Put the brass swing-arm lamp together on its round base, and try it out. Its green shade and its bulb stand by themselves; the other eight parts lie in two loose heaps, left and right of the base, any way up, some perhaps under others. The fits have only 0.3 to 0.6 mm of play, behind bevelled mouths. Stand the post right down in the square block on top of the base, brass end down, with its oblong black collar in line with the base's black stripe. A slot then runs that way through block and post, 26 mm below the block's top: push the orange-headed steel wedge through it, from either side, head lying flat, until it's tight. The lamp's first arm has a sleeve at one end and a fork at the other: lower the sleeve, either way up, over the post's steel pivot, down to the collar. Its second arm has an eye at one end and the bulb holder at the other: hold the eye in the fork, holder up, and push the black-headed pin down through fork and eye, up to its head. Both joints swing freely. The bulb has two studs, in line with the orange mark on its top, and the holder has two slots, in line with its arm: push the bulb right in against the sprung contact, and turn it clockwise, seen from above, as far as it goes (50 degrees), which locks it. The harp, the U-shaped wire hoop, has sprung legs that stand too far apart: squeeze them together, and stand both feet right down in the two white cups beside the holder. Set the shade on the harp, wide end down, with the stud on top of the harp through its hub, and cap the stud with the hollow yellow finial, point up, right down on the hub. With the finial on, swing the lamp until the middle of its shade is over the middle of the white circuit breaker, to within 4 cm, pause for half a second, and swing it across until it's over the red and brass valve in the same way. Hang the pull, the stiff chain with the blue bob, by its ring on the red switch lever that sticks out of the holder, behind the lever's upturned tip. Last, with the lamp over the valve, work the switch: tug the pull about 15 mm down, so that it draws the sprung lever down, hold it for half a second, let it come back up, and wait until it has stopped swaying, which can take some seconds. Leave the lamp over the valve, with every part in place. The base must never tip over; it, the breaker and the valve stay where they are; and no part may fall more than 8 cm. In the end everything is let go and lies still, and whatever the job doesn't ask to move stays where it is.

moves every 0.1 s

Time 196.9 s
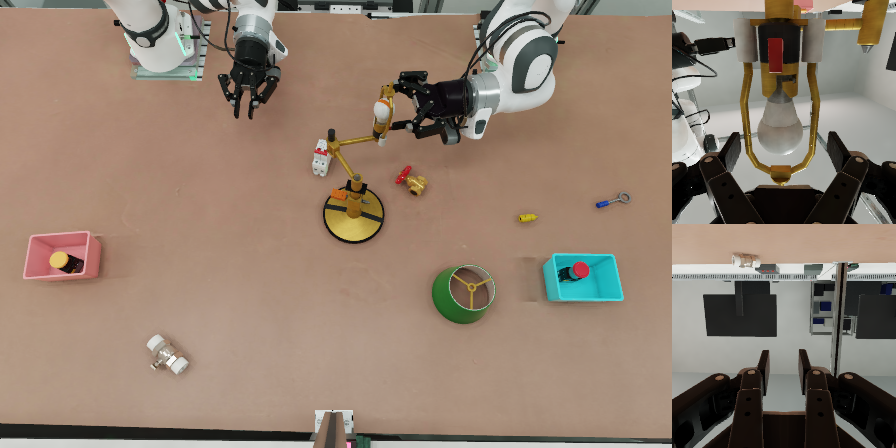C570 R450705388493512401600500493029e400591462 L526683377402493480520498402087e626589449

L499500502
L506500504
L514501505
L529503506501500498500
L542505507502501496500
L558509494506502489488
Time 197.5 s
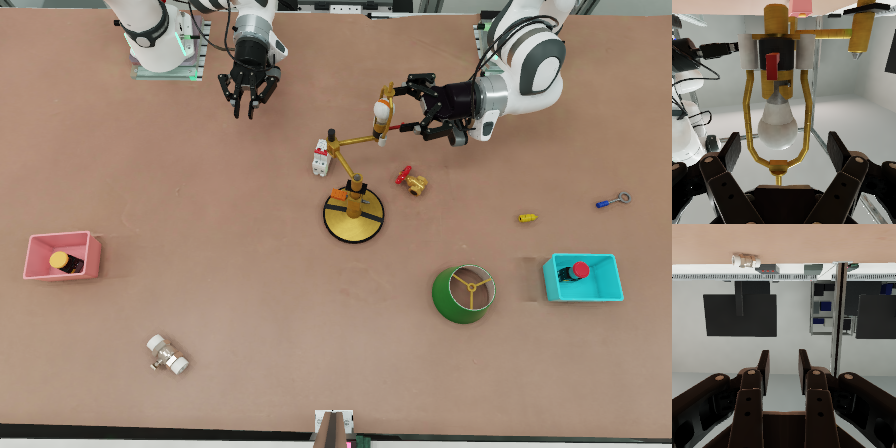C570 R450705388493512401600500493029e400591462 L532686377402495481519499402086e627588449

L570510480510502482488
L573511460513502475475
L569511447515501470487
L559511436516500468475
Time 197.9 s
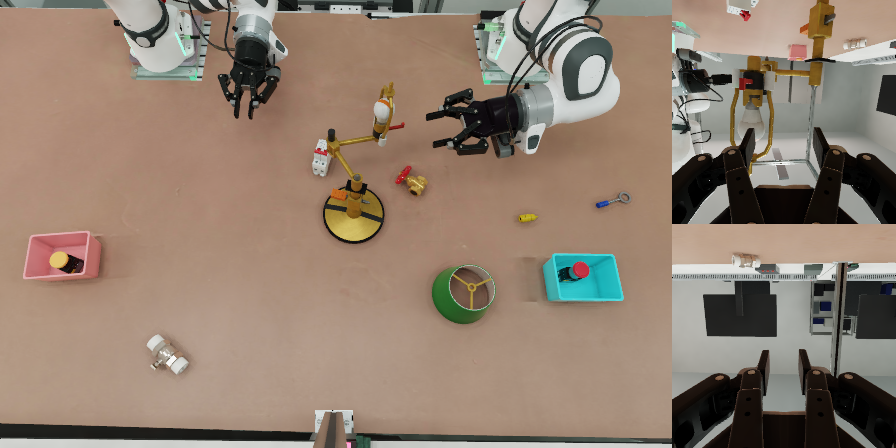C570 R450705388493512401600500493029e400591462 L553692367403521487515507401061e631587453

L550513429516499467487
L543518424516498467475
L538523420516498467487
L533529416517497466475
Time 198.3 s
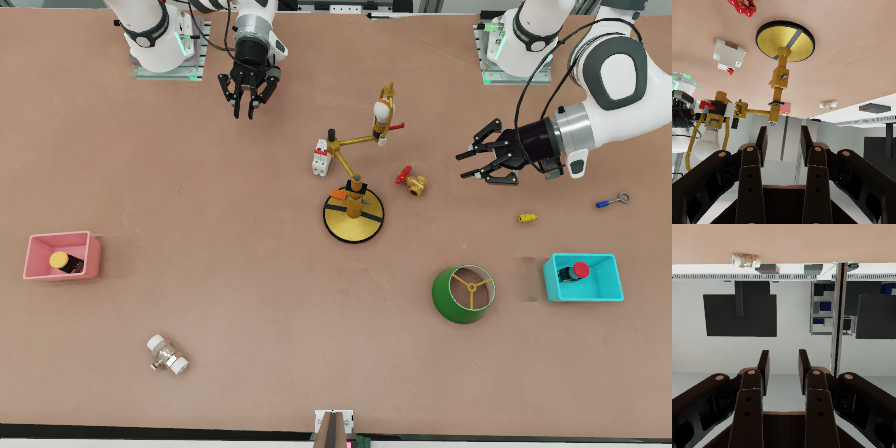C570 R450705388493512401600500493029e400591462 L568697348418557493519515403036e632589448

L530534412517496466486
L524538411516494467488
L517541411514493467500
L508543420511493470500
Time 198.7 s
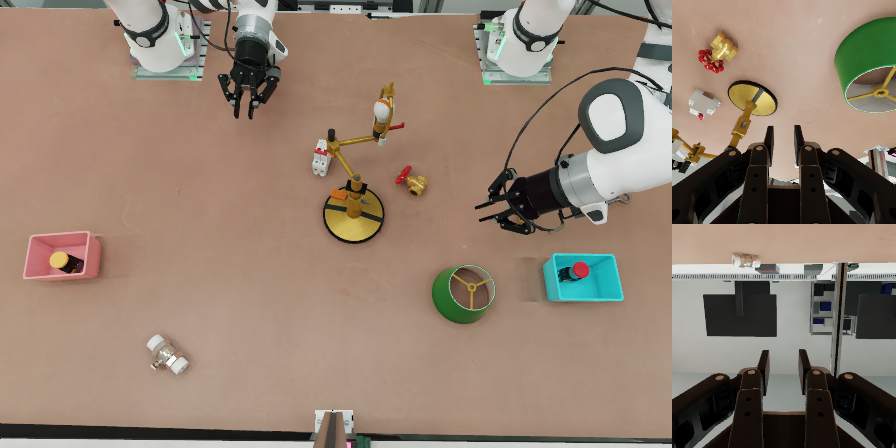C570 R450705388493512401600500493029e400591462 L578708326445584503528522407023e633597429

L503543428509493474500e478550432
L497541443506494480500e476545446
L496537457505495484500
L494530471503496490500
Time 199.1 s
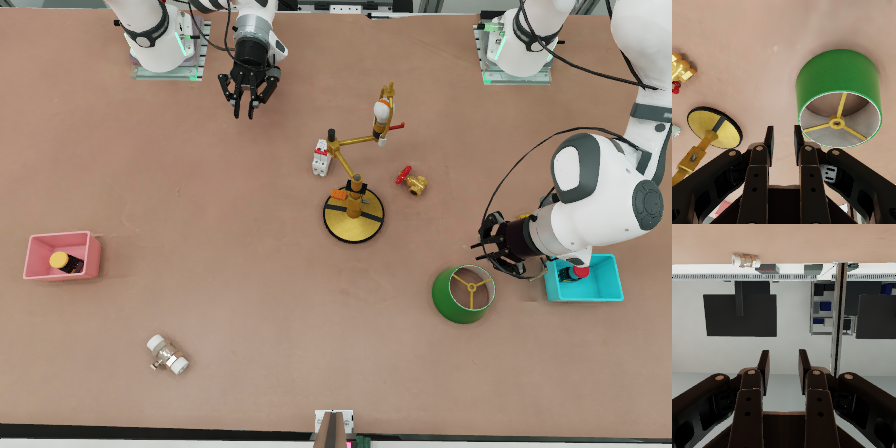C570 R450705388493512401600500493029e400591462 L578723311464593508536521409023e627609412

L493523481502496494500
L493515488501496497500
L494510492500496498500
L494506493499496499500
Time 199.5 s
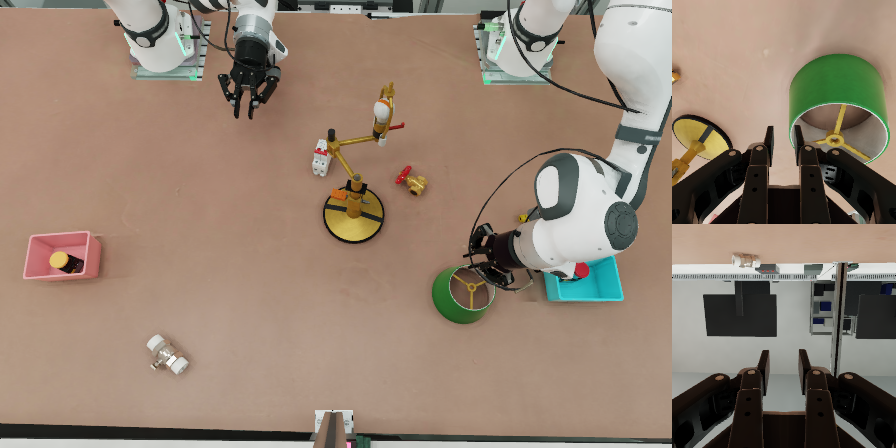C570 R450705388493512401600500493029e400591462 L577732310467594510537523410023e625615407

L494504492498496499500
L495500492498496499500
L495497492498496499500
L496494493498496499500
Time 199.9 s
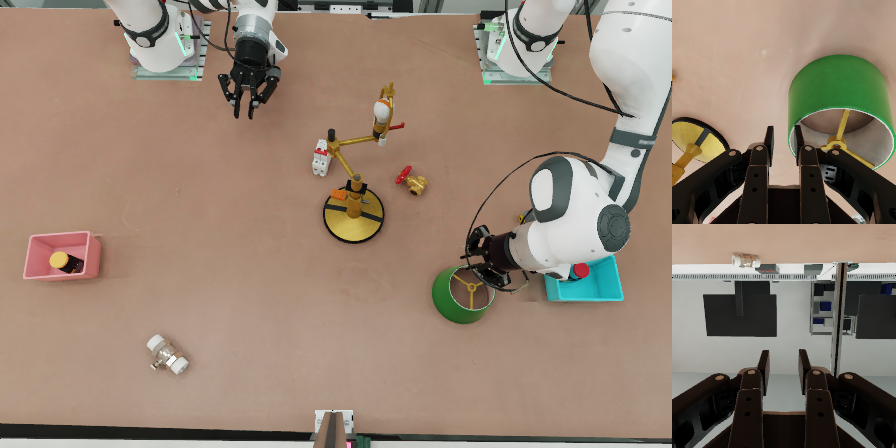C570 R450705388493512401600500493029e400591462 L576734310467594510537522410023e624616407

L497492492498496499500
L497492493499497499500
L497492493499497499500
L497493494499497499500
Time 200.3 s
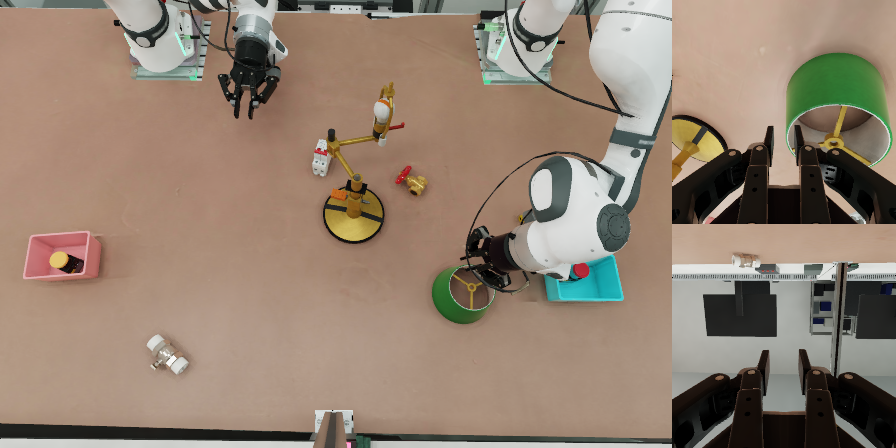C570 R450705388493512401600500493029e400591462 L576733309468594509538522410023e624616407

L498495496
L499497498
hold
hold
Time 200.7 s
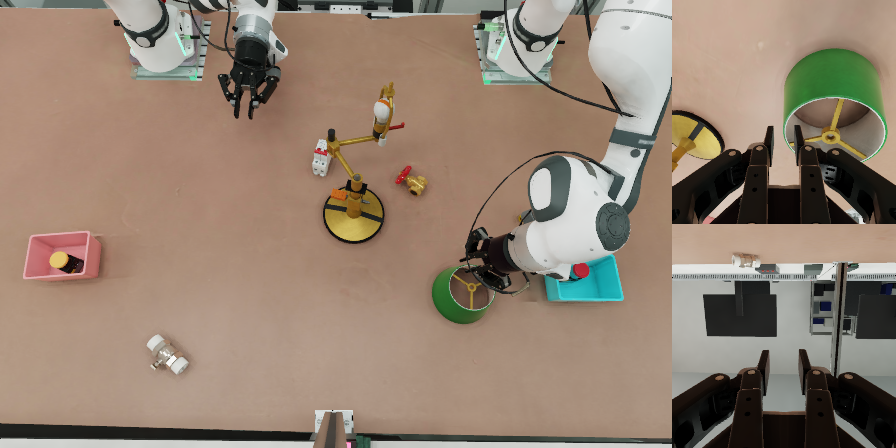C570 R450705388493512401600500493029e400591462 L575732308468594508540521411023e624616407

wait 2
L499504502
L498508502
L496512502
L495516503
L494518503
L494519503
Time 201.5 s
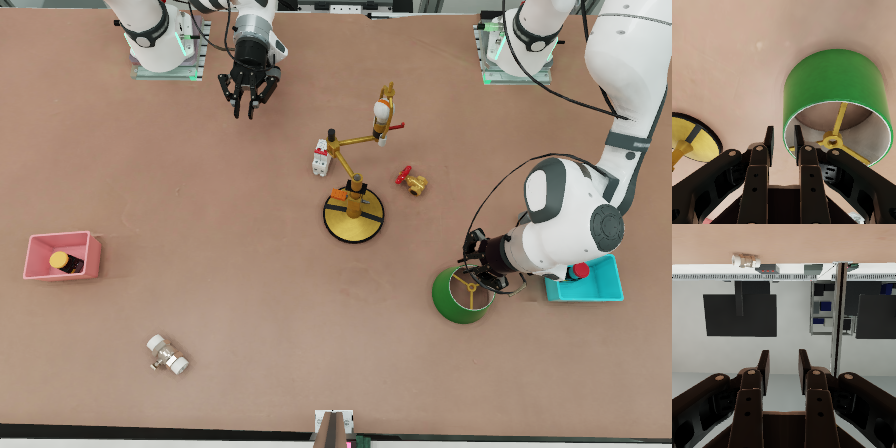C570 R450705388493512401600500493029e400591462 L574735308469595508540521411023e623617406

L494517503
L494515503
L495513502
L495511502
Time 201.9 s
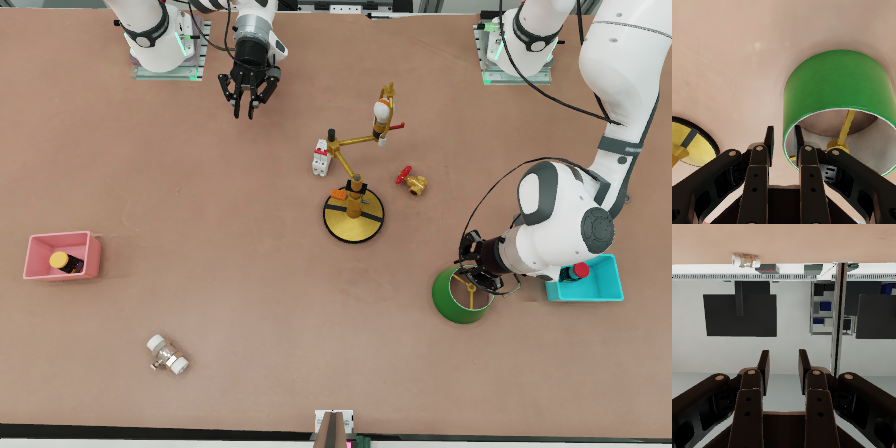C570 R450705388493512401600500493029e400591462 L573738308469595508540521411023e623618405

L496508502
L497506502
L497505502
L497504501
L497504501
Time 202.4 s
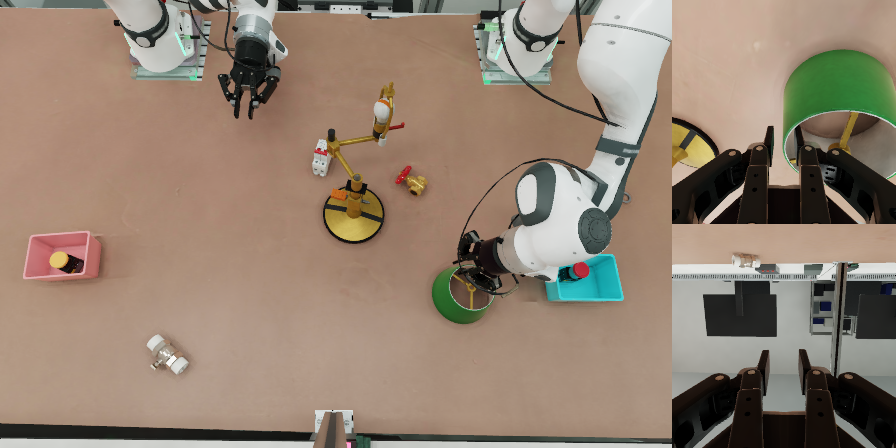C570 R450705388493512401600500493029e400591462 L573739308469595508540521411023e623619405

L498504501
L498503501
L499502501
hold
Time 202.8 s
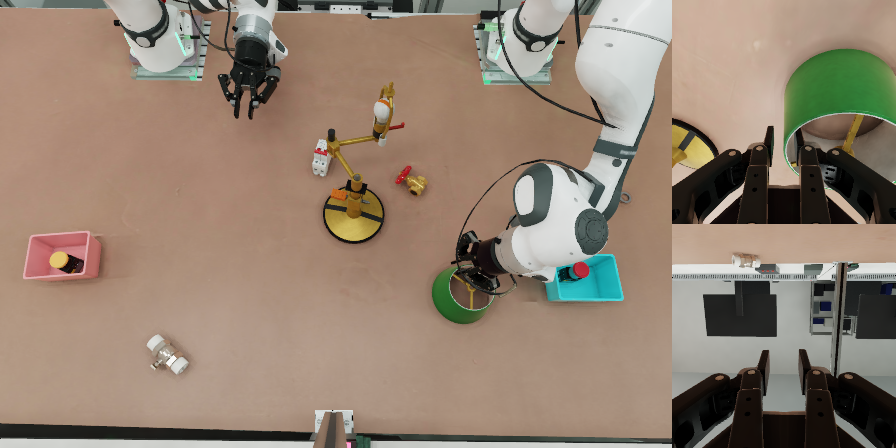C570 R450705388493512401600500493029e400591462 L573741309469595508540521411023e622619404

hold
hold
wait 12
L500499501500501501476
L500499501500501501476
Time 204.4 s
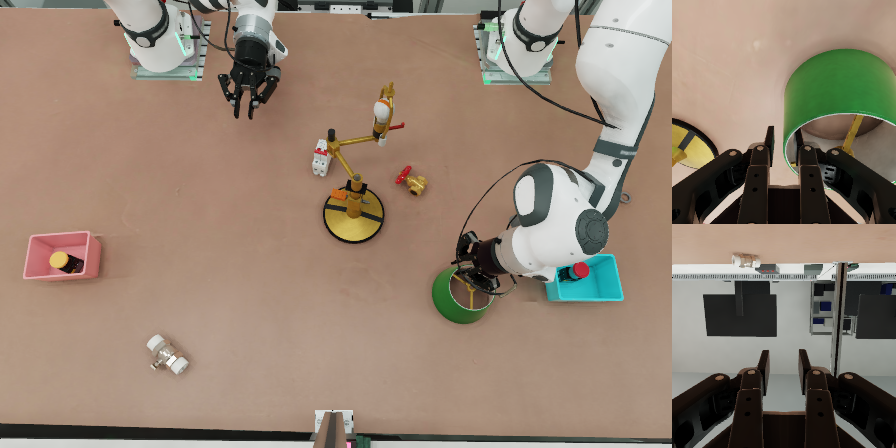C570 R450705388493512401600500493029e400591462 L573741309468595508540521411014e623619404

L500499501500501501477
L500499501500500500494
L500500501500500500495
L500500501500500500495
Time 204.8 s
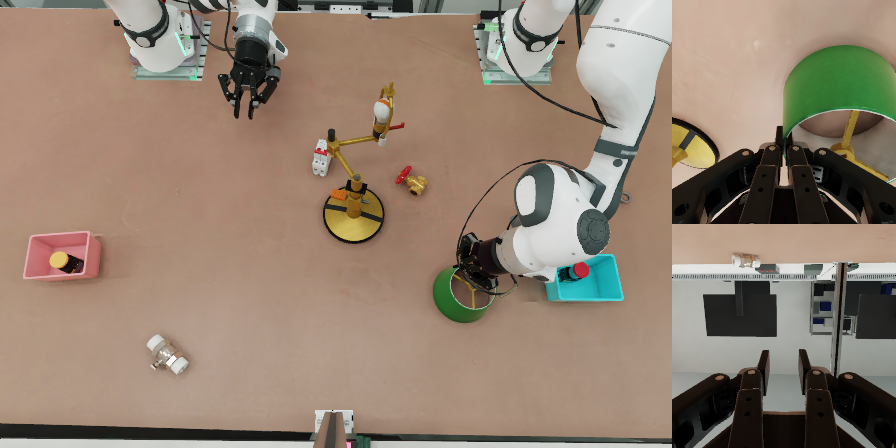C570 R450705388493512401600500493029e400591462 L573740309468594508540521411005e623619404

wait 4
L500496500
L500492500
L500485500
L500478499
L500474500
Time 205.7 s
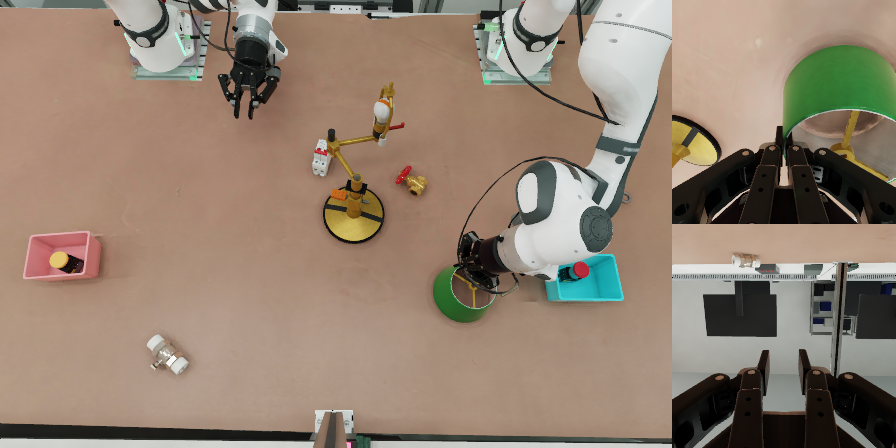C570 R450705388493512401600500493029e400591462 L572738308468594507539521410005e623618405

L501472501
L501479501
L502487501
L503494501
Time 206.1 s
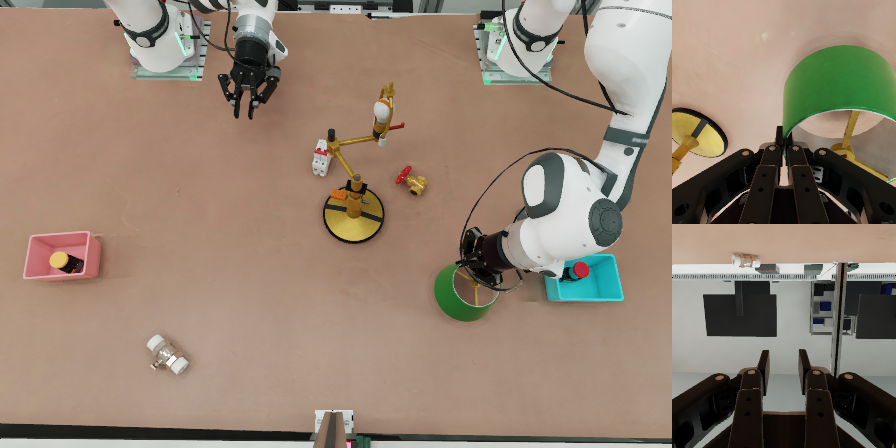C570 R450705388493512401600500493029e400591462 L572732309467594507538520410005e623615407

L503498500
L503499500
L502498499
L501498498
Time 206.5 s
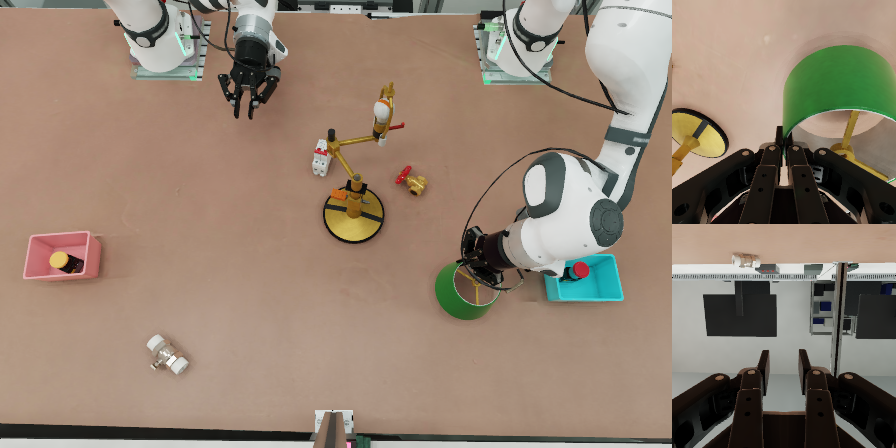C570 R450705388493512401600500493029e400591462 L572732309467594508539521411005e623615407

L501498498
L500498497
L500498497
L500499498
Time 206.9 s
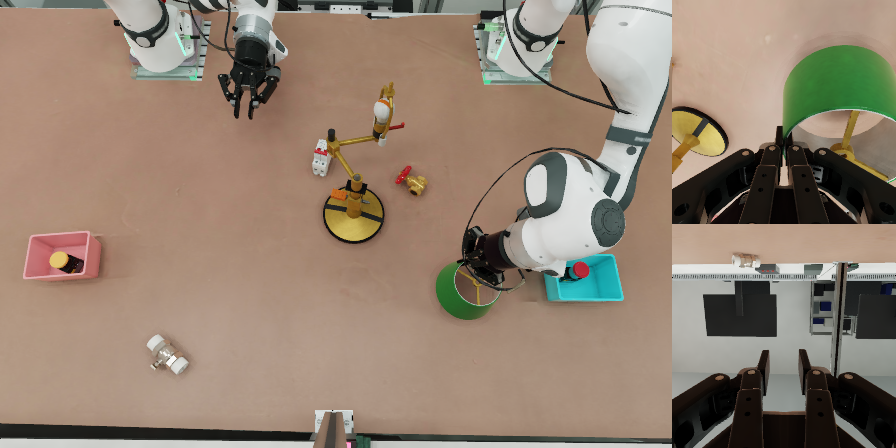C570 R450705388493512401600500493029e400591462 L573731309467594508540521411005e624615407

hold
hold
hold
hold
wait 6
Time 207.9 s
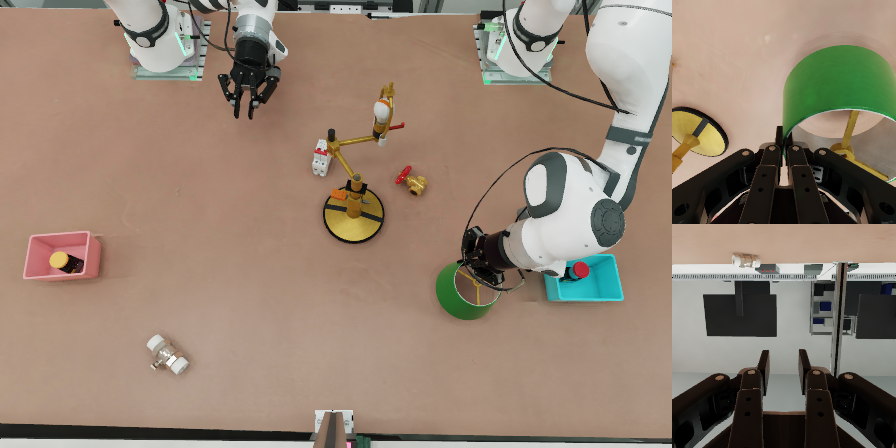C570 R450705388493512401600500493029e400591462 L572731309468594508540521411005e623615408

hold
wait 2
L498490503
L496480507500502500495
L494463513499503500495
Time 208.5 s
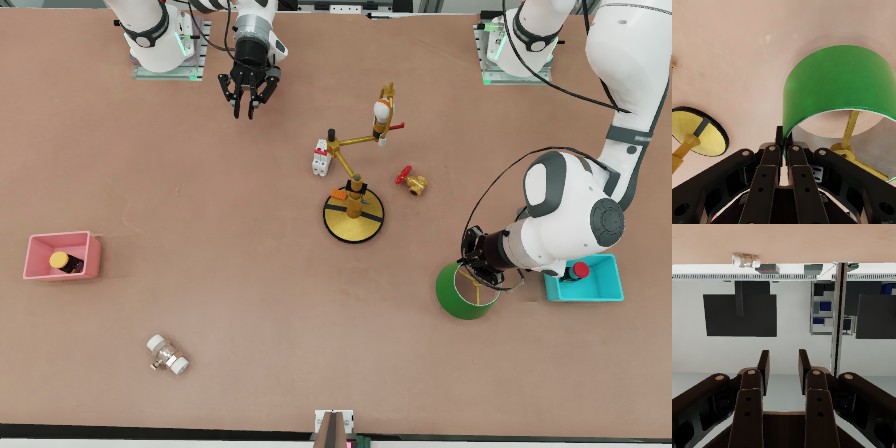C570 R450705388493512401600500493029e400591462 L572730309468594508539521410005e623614408

L492448519499504500495
L490431529499506500495
L489420538499507499495
L488415546499508499495
